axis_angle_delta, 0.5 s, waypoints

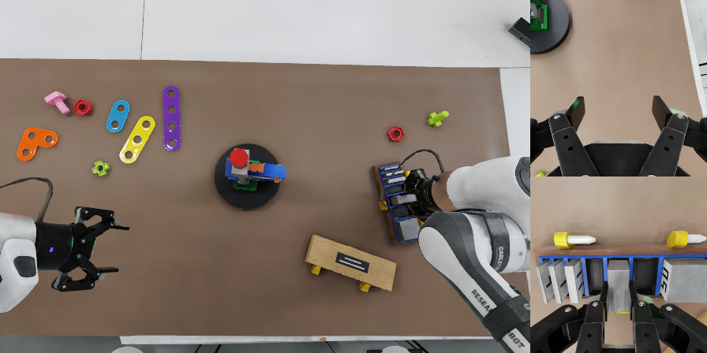R 512 -381 70, 0 0 -100, -98 -19 0, 23. L 398 294 204, -13 -42 -90, -99 15 7, 79. Camera 459 9 765, 16 -2 -99, 0 -100 2

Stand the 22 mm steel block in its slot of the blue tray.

right position: 0.0 0.0 -0.8; rotation: -0.86 0.48 0.20 0.5; gripper: 0.0
left gripper: 7.9
